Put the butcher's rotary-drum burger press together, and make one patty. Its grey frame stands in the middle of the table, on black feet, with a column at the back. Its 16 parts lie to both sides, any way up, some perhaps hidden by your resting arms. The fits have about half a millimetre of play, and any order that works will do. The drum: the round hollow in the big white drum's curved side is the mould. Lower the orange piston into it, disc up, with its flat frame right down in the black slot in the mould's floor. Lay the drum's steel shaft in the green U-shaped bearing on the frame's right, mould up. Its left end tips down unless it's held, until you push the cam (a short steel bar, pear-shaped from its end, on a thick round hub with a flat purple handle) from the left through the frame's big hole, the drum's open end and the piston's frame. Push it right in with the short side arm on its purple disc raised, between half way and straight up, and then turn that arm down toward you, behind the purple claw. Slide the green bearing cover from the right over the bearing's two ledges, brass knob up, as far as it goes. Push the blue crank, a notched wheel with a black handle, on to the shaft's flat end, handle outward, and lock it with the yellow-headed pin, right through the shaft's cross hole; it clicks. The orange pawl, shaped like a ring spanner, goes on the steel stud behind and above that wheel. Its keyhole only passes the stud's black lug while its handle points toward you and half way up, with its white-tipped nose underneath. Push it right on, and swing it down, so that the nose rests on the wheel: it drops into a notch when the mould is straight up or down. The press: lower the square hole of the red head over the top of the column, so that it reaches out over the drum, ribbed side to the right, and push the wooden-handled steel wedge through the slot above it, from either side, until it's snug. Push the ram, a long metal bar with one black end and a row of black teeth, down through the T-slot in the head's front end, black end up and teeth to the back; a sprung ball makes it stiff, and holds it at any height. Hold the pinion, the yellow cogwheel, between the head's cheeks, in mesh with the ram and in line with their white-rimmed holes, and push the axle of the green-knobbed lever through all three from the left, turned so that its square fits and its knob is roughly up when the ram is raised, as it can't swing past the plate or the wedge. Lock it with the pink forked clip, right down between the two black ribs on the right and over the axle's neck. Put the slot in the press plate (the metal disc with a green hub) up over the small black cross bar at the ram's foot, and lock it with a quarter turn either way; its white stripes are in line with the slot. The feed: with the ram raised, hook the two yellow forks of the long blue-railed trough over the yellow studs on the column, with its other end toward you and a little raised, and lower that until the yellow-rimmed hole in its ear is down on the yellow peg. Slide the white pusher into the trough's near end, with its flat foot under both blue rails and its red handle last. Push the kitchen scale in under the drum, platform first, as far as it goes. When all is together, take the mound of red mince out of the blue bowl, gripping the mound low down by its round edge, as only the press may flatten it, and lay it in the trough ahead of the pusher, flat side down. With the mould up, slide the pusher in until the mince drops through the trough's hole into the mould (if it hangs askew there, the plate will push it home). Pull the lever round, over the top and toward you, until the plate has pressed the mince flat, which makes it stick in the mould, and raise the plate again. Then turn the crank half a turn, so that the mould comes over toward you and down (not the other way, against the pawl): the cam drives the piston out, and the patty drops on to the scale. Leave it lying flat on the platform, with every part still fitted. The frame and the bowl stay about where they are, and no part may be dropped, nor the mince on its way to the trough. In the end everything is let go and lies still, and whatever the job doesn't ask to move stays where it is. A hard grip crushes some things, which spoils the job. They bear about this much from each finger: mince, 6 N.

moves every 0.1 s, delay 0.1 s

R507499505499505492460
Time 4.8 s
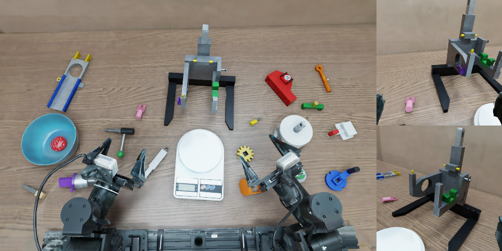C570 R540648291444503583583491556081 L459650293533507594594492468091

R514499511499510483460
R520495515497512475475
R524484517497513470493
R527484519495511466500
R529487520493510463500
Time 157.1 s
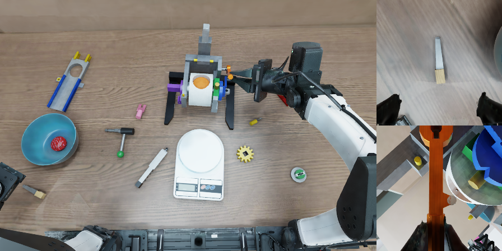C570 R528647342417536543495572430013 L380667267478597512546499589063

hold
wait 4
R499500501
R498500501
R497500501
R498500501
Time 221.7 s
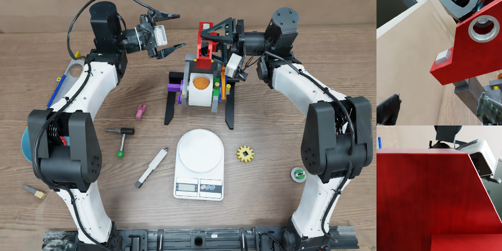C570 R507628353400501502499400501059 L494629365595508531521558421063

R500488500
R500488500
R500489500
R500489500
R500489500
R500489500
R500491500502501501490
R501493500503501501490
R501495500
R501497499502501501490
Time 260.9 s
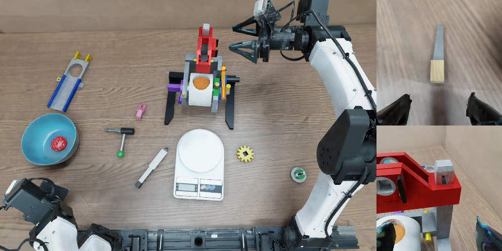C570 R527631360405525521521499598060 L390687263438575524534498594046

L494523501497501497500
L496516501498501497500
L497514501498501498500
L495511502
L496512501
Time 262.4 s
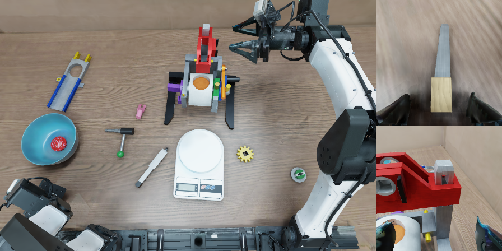C570 R527631360405525521521499598060 L384697265439576523534499594046

L497499503
L497499503
L498499502
L499499501
hold
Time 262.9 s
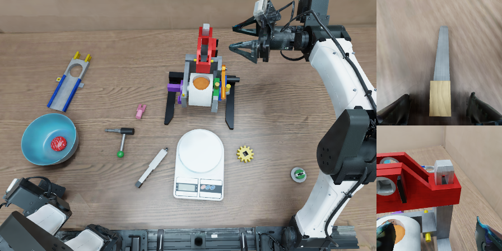C570 R527631360405525521521499598060 L384697265439576523534499594046

hold
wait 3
L500499500500500501460
L500499500500500501460
L500500500500500500477
L500499500501500500485
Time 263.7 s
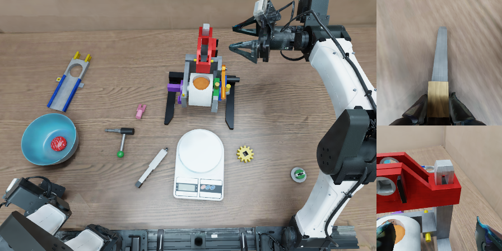C570 R527631360405525521521499598060 L384697265439576524534498594015

L500499501501500500485
L500499500500500501485
L498488501
L497477502501500502490
L497468502502500502490
L497465503502500502490
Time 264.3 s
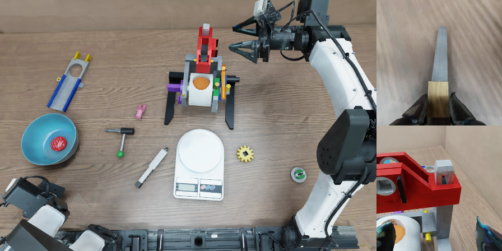C570 R527631360405525521521499598060 L385693265441577523534499594015

L496475503
L495485503502500503490
L497494502
L498496501
L498496501
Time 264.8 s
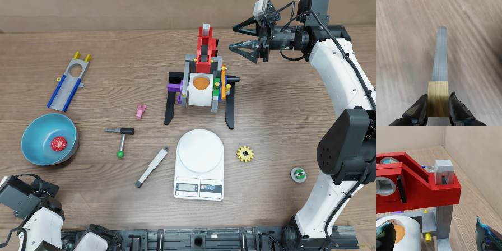C570 R527631360405525521521499598060 L384687265440576523534499594015

L498496501
L498496501
L498497501
L499498501
hold
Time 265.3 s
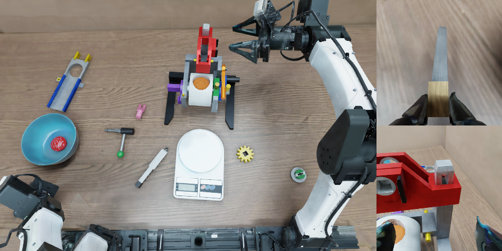C570 R527631360405525521521499598060 L384687265439576524534498594015

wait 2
L499488508500505501490
L499476516500511503490
L498461527501518506490
L500455534500523507490
L505453544500530508490
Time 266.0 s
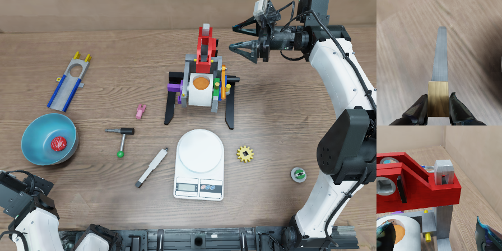C570 R527631360405525521521499598060 L383676270440574531546500589015

L508452551500534509490
L513454557500537511490
L516457560501539513490
L520463562500540514490
L523469563500540515490
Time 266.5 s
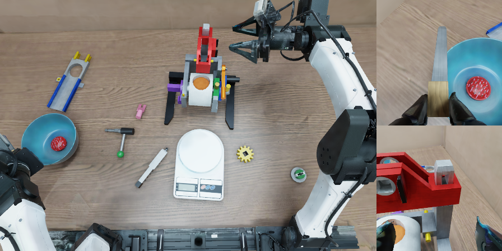C570 R527631360405525521521499598060 L386654294450562560582511556016

L526471565501541517490
L529471565502541518490
L533474565503541519490
L537476564505540520490
L541480562506539521490
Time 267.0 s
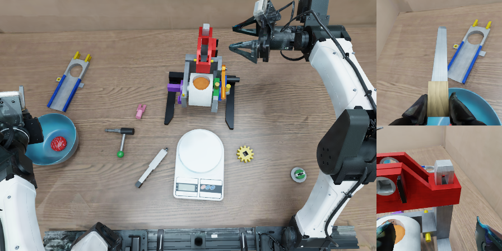C570 R527631360405525521521499598060 L395640320473547584594532512016

L544483560506539521490
L548486557507538522490
L551487555509538523490
L555490551510537523490
L557492548511536523490
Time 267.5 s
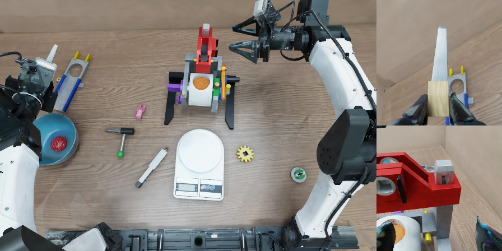C570 R527631360405525521521499598060 L412631343504531595576560477016

L560496544513536523490
L562498540515535523490
L565502535516534523490
L567504531517534522490
L569505526518533522490
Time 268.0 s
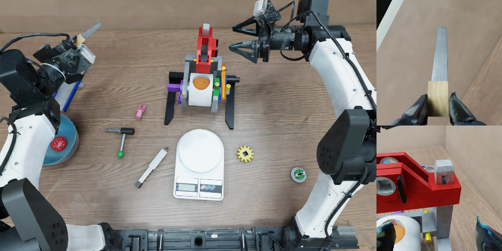C570 R527631360405525521521499598060 L433627359534516593544584469016

L569507522519532522490
L570510518521530521490
L569512515522529519490
L566515513519524516490
L564516511516520513490
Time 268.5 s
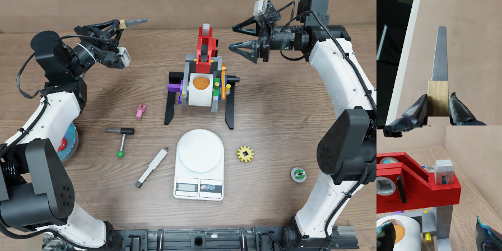C570 R527631360405525521521499598060 L462626368566502575509599490016

L559514507511514508490
L553514504507510505490
L544515501502506502490
L537515501
L528515502499501500490
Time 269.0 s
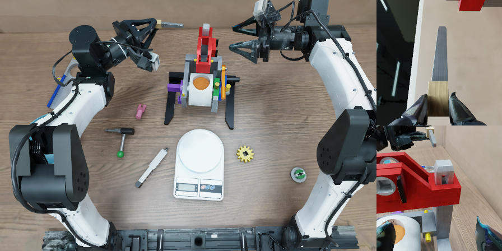C570 R527631360405525521521499598060 L480626367576499565502600500016

L523516503
L514517504497499500490
L508519505496499500490
L504518505496499500490
L503518505496499500490
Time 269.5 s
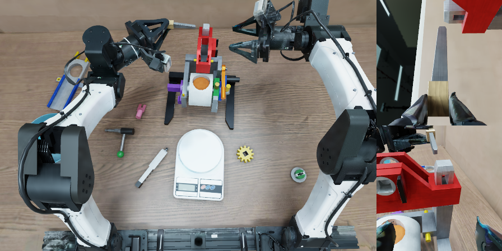C570 R527631360405525521521499598060 L485625367576498565501600502016

L503518505496499500490
L503518505496499500490
L503515504496499500490
L503509501
L502503500
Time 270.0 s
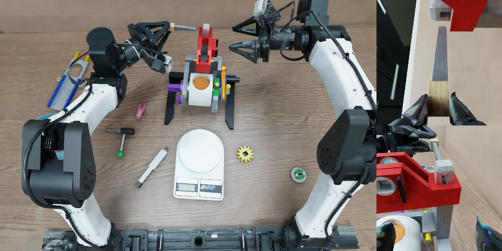C570 R527631360405525521521499598060 L486629368576500565501600499016

L501503499
L500503499
L500503499
L500503499
L500503499
L500502499
L500502499
L500502499
hold
L500502499
L501502499
L503501500
L504500500
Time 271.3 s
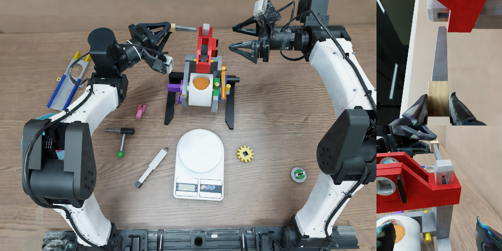C570 R527631360405525521521499598060 L486630368576500565501600498016

L505500500
L505500500
L504500501
L504500501
L503500501
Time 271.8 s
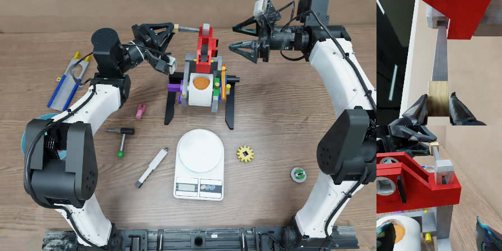C570 R527631360405525521521499598060 L488630368576501565501600498016

L503501501
L503501501
L503501501
L502501501
L502501501
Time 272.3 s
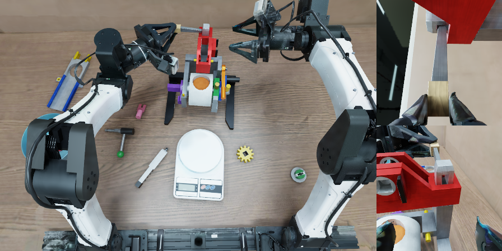C570 R527631360405525521521499598060 L490630368576501565501600498016

L502501501
L502501501
L503501501
L503501501500501500490
L504500501
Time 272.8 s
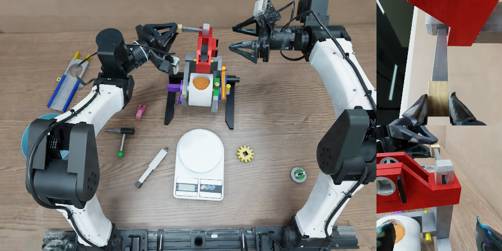C570 R527631360405525521521499598060 L491630368576501565501600498016

L503500501
L503499501
L502498501
L502499501
L503498501
L502499501
L502499501
L502499501
L502499501
L501499501
hold
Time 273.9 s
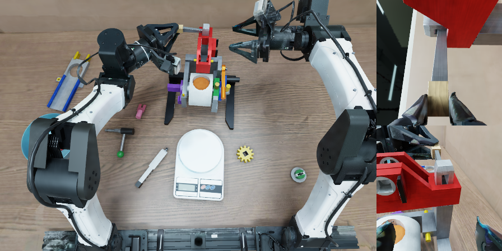C570 R527631360405525521521499598060 L491630368576501565501600498016

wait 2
L504499501
L508500501
L511500500
L512500499
L510500499
L508500499
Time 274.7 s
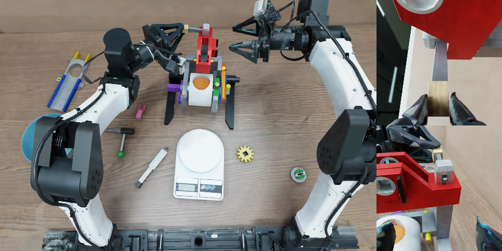C570 R527631360405525521521499598060 L496630368577500564501600498016

L506500500
L505500500
L505500500
L506500500
L506500500
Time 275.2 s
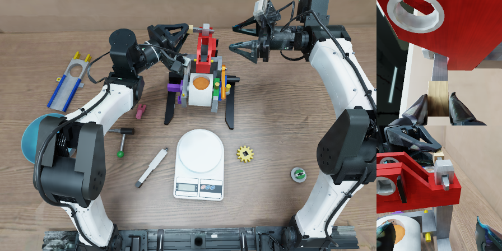C570 R527631360405525521521499598060 L498630367577500564501600498016

L506500500
L506500499
L508500499
L507500499
L507500499
L507500499
L507500499
L507500499
L507500499
L507500499
L507500499
L507500499
L507500499
L507500499
L507500499
L507500499
L508500497500502500490
L509501495500503500490
L510501494500504500490
L511501493500504500490
L512501493500504500490
L513501492500505500490
L513501492500505500490
L513501492500505500490
L513501492500505500490
L513501493500505500490
L513501493500505500490
L512501493500505500490
L512501493500505500490
L512501493500505500490
L512501493500505500490
L512501493500505500490
L512501493500504500490
L512501493500504500490
L512501493500504500490
L512501493500505500490
L511501493500504500490
L510501494500504500490
L508501495500503500490
L506501497
L504501498500502500490
L503501499500501500490
L501501500500500500490
L501501500500500500525
L501501500500500500525
L500500500500500500518
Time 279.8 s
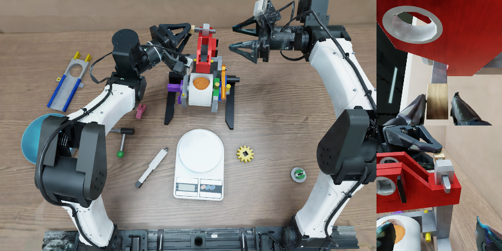C570 R527631360405525521521499598060 L502632366579501562501600497039

L487496505501497500500
L488496505501497500500
L488496504501497500500
R501490504502500502484 L478496499500497500500
R503481508505500503484 L470496492
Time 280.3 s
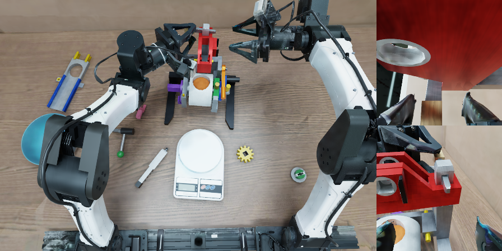C570 R527631360405525521521498598053 L502632366579501562501600497039

R503467513509500504492 L460496488498495498500
R505457517512501504500 L455490485497493497500
R500448516516502502500 L443490490491488495500
R495443514517502500500 L435491495486484493500
R481443504516503497500 L427492497482481491524
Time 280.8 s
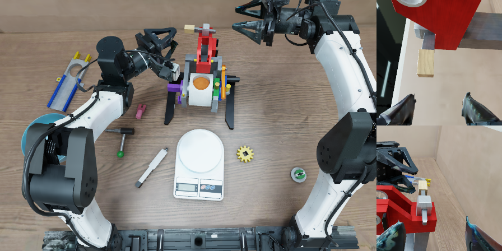C570 R528614366405517526522479595045 L484634364572506569504599487039

R472446497515505494500 L422492497481478489524
R457461482509504491500 L420493493480475488511
R450462470508504489500 L419495491479473487500
R453468458508504486500 L420496486480472486500
R457471450509503484500 L420497482481471486500
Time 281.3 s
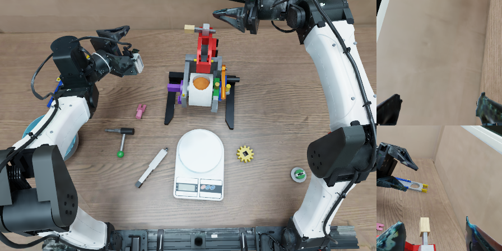C570 R510606359407527526519475595045 L454636364551522583525589461062

R465481444508501482500 L421500475481470485500
R471495443506499480500 L423501471481469485500
R479512444504497479500 L426501464481468484500
R484523445502495478500 L428501460482468484500
R494516464503497484500 L451496471490477490500
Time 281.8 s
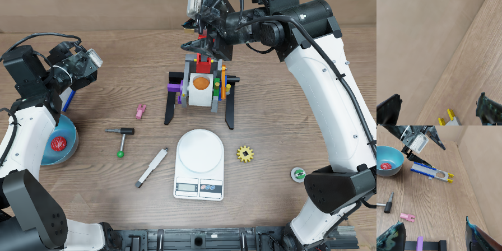C570 R494609332416552516504476597045 L422640352522544587560564453062

R501503484506500491500 L473492484497486495500
R506495495507501496500 L490493491500493498500
R507492495505501498500 L495493492501495499500
R506490495505501499500 L496493492501496500500
R505490494505501499500 L496493492501497501500
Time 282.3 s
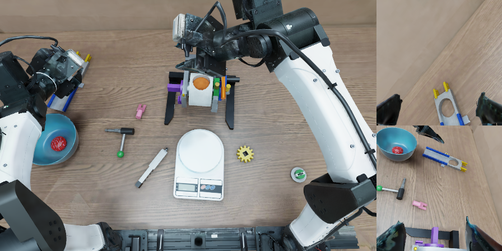C570 R494611331419556517502473596045 L418640350517545588566561456062

R504491495504501500500 L497494494
R503494498 L499499496
L499503497
R499502501 L499503498
R499503501
